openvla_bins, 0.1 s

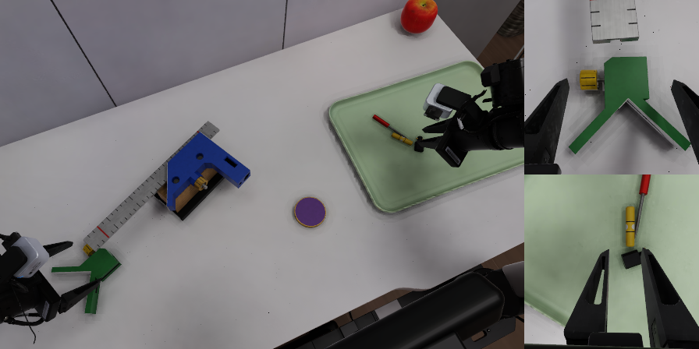R 305 -71 702, -39 -2 92, 54 -81 21, 24. L -302 149 626, 53 -23 81, 73 62 -30, 82. Camera 687, 0 -41 -91

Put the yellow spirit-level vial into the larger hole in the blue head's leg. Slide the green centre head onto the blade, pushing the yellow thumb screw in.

129 128 130 128 130 128 64 128 128 128 128 128 128 225
